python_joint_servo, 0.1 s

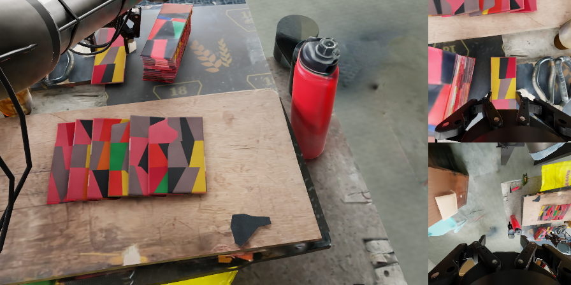R joints 44 -127 110 -95 -69 -41, 375 -368 415, 49 0 -87, 1 100 1, 87. L joints 74 -36 57 -112 -89 -18, 821 210 5, 2 1 -100, -4 100 1, 62. Camera 1 5 716, 63 -1 -78, -1 -100 0
right.servo_j([0.764, -2.211, 1.928, -1.655, -1.212, -0.721])
right.gripper.move(0.087)
left.servo_j([1.292, -0.625, 0.995, -1.959, -1.554, -0.315])
left.gripper.move(0.062)

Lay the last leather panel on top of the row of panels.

left.servo_j([1.292, -0.634, 0.986, -1.941, -1.552, -0.316])
left.gripper.move(0.053)
